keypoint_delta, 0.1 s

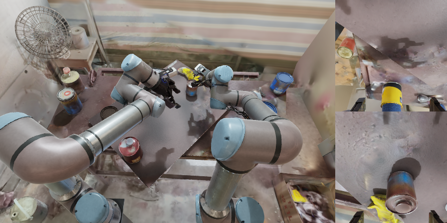R 220 860 805, -15 81 57, -95 4 -30, 87. L 76 756 598, 70 72 -3, 3 1 100, 87. Camera 1061, 2 82 57, 100 -3 0

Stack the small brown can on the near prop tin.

R490504505510499500499501502 L490501499502498506502499497
